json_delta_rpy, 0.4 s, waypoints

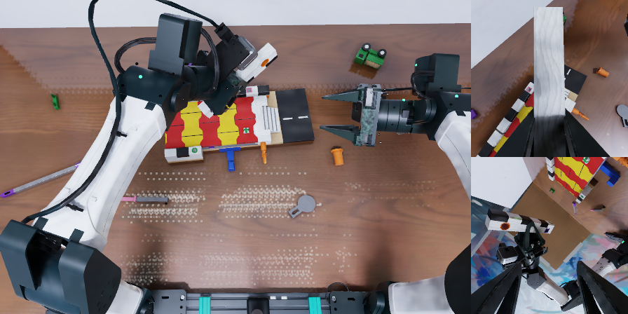R 350 -125 243, 20 95 -24, -76 -1 -65, 55. L 418 39 244, 46 -59 -66, -80 -61 -1, 22. Camera 54 30 794, 35 2 -93, 0 -100 -2

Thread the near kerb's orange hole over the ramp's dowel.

{"right": {"position": {"x": 2.0, "y": 1.0, "z": -1.8}, "rotation": {"roll": 1.0, "pitch": 0.7, "yaw": 0.5}}, "left": {"position": {"x": 19.2, "y": -42.2, "z": 19.8}, "rotation": {"roll": -9.3, "pitch": -12.5, "yaw": -11.4}, "grip": 0.00}}
